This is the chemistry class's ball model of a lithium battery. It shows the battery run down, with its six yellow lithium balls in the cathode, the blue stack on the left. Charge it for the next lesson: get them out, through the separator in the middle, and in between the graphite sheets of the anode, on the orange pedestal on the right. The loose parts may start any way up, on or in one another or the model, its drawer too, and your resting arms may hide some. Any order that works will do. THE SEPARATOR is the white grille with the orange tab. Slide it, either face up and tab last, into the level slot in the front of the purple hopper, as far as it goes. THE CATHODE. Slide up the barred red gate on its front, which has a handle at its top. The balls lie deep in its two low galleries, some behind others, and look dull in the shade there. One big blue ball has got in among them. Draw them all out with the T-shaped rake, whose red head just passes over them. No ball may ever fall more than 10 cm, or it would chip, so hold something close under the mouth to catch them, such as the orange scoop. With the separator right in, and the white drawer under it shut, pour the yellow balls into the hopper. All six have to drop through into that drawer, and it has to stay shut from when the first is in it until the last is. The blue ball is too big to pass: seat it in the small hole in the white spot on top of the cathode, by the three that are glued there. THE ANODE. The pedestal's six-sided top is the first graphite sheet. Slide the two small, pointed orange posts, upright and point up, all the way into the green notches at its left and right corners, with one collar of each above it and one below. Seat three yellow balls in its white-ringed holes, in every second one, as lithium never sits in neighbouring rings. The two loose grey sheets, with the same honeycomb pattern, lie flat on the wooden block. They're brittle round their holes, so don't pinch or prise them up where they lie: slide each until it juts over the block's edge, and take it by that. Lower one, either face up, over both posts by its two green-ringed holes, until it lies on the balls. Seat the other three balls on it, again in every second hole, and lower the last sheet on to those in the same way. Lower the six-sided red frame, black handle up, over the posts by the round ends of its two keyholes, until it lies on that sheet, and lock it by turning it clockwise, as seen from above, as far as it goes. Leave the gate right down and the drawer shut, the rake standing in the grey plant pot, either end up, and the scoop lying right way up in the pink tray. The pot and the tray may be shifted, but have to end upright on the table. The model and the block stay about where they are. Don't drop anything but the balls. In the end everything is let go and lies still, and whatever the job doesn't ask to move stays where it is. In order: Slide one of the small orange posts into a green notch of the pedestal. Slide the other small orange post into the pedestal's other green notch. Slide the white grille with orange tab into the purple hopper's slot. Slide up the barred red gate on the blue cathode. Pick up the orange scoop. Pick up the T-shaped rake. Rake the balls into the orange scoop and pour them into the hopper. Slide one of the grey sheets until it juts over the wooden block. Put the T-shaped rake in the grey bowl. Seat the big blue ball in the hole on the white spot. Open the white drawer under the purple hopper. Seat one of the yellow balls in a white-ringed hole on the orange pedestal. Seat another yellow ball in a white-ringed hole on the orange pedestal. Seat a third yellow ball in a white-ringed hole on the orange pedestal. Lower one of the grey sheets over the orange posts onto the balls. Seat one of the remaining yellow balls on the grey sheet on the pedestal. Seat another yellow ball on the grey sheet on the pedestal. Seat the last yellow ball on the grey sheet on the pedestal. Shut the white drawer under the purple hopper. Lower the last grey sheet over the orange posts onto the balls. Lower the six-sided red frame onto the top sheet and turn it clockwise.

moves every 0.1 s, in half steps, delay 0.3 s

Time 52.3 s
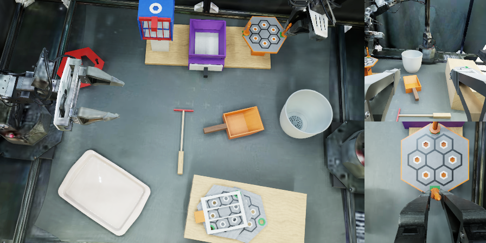C573 R573699380450586499500501600008 L469659314600504493507505600065

R490494499496500498494
R492494499
R494496499
R494494499
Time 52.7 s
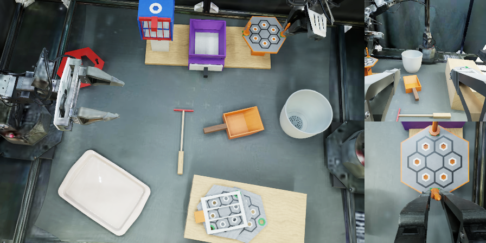C573 R572699381450587498501503600008 L469659314600504493507505600065

R494494500
R494494499
R496494498
R494496497
R496494498
R496496498
R496496498
R496496498
R496496498
R496496498
R496496500
R498496500
R496496500
hold
R498496500
hold
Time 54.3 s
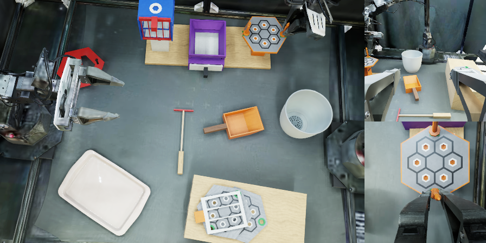C573 R572699380451587497500504600007 L469659314600504493507505600065

hold
R496496500
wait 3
R498496500
R498498500500500502520
R498498500500500502520
R504500502502500500514
R525516508500502494500
R525518508500504494500
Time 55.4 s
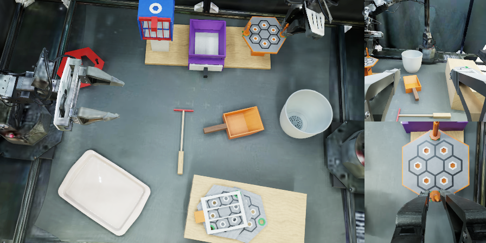C573 R568696380448585497499503600025 L469659314600504493507505600065

R520518504
R514516501
R508512497
R504510496
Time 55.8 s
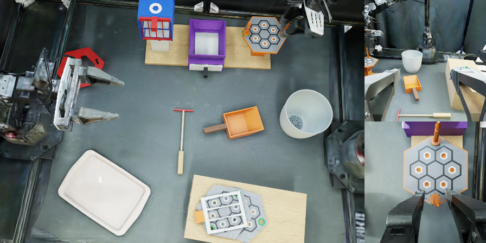C573 R569697380449586498500502600026 L469659314600504493507505600065

R502506496
R502504498
hold
hold
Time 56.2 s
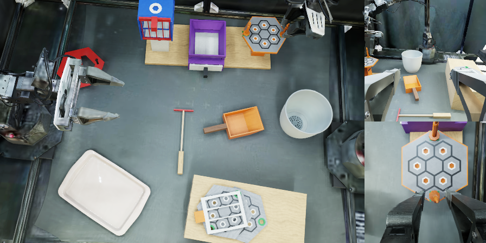C573 R570698380450586498500503600026 L469659314600504493507505600065

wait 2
R510480501
R518458503
R520432502
R516410505
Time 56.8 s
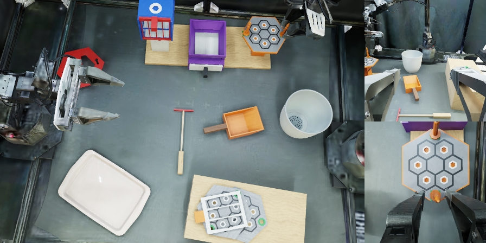C573 R571698380450587497500504600026 L469659314600504493507505600065

R505412494510490501500
R497420482514482501500
R483432469522472500500
R472438458526462498500
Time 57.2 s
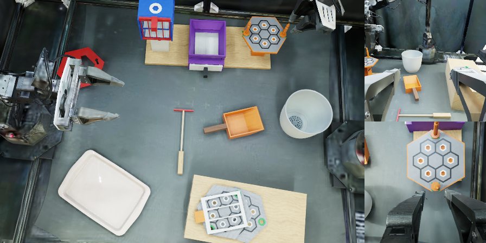C573 R574689379451587496500505600026 L469659314600504493507505600065

R464446449526458498500
R463458443524456498500
R465464441522458498500
R467476437520458496500
